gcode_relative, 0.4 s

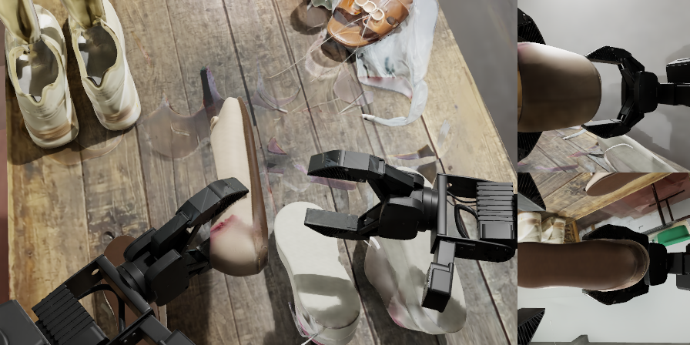R 425 -18 250, 40 91 -7, 25 -4 97, 104. L 416 52 256, 47 -87 -15, -25 4 -97, 79. Camera 154 94 964, 39 -9 -92, -23 -97 0

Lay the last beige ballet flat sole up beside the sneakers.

T1 G91 G1 X12.8 Y29.4 Z-3.0 A1.1 B-0.3 C-1.5 S103.0
T2 G91 G1 X-0.1 Y-0.1 Z0.2 A0.2 B-0.1 C0.0 S37.5
